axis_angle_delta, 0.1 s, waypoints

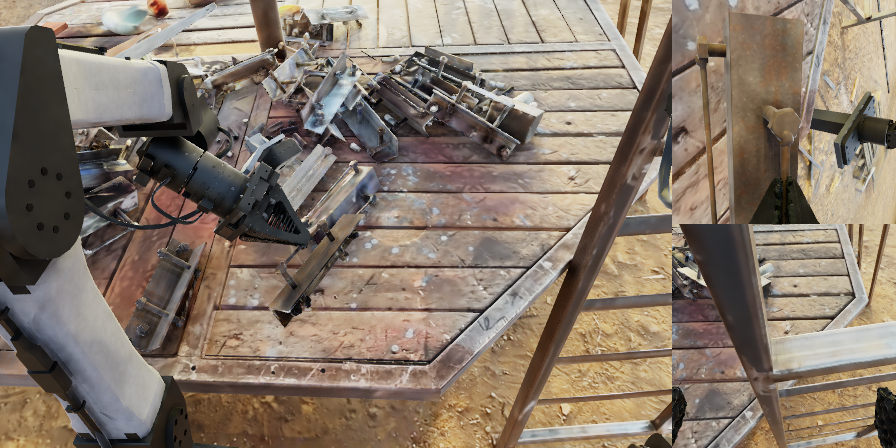R 272 -270 305, 83 2 -56, 1 -100 -2, 94. L 256 121 120, -10 -79 -60, -26 -56 78, 4. Camera -94 5 561, 64 13 -76, 12 -99 -7

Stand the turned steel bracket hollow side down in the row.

right position: 0.0 0.0 0.0; rotation: 0.01 -0.91 0.42 0.1
left position: 0.0 -0.3 0.7; rotation: -0.96 0.21 0.15 1.8; gripper: 0.0
